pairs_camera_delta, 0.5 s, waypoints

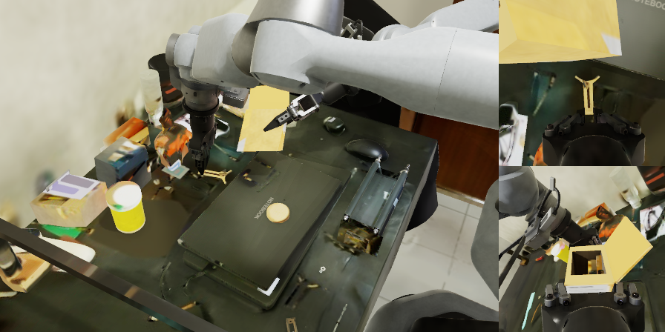R 41 -76 995, -84 53 13, 13 -4 99, 64. L -103 7 1077, -6 71 70, -27 67 -69, 15. Camera 771, 0 -72 -70

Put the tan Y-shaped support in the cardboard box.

R: position x=+0 y=+0 z=+0 grip=-41 | L: position x=+3 y=-39 z=-35 rotation rx=+3.3 ry=+2.6 rz=+3.5 grip=-15
